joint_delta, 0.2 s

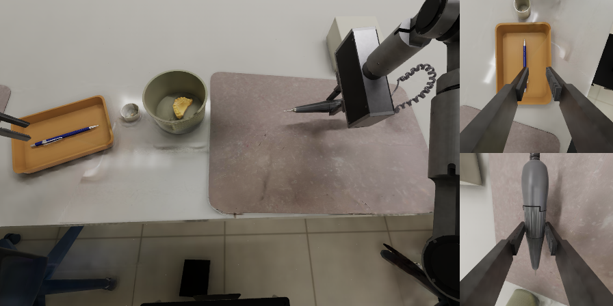R joints 155 -101 -61 -46 -30 90 74, 607 -301 61, 26 -3 -97, -96 -7 -26, 29. L joints -131 -82 95 -83 -34 111 55, 531 355 115, 14 -37 -92, -94 -33 -1, 26. Camera 269 -41 555, 41 -3 -91, -4 -100 1

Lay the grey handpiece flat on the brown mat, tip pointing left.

R502496502504495484571488 L500500500500500500500501
